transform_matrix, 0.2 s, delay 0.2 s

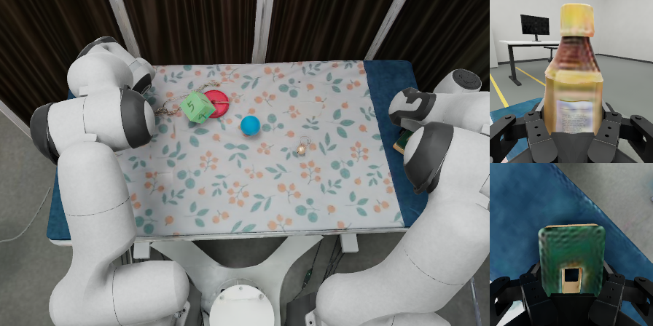R 556 -476 21, 0 -2 -100, -63 -78 2, 63. L 391 547 103, -83 55 -11, 54 84 3, 57. Camera -30 22 1121, 38 2 -92, 9 -100 2
right matrix: 0.775 -0.632 -0.003 0.556 -0.632 -0.775 -0.018 -0.476 0.009 0.016 -1.000 0.021; gripper: 0.063
left matrix: -0.109 0.545 -0.831 0.391 0.030 0.838 0.545 0.547 0.994 0.035 -0.108 0.103; gripper: 0.057

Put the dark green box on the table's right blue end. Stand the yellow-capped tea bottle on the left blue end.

right matrix: 0.779 -0.627 -0.002 0.560 -0.627 -0.779 0.003 -0.476 -0.003 -0.001 -1.000 0.021; gripper: 0.023
left matrix: -0.113 0.542 -0.833 0.392 0.006 0.838 0.545 0.550 0.994 0.057 -0.098 0.107; gripper: 0.017
